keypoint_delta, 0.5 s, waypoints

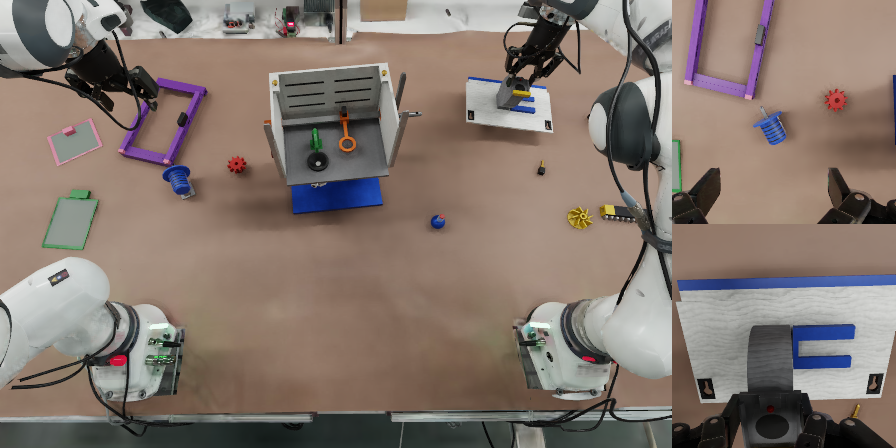R 508 773 703, -8 97 -23, 99 6 -11, 49. L -431 602 485, 0 100 0, 100 0 1, 86. Camera 935, -1 94 35, 100 1 0

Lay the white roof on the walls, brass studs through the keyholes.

R434382446563504483474502529 L500500500
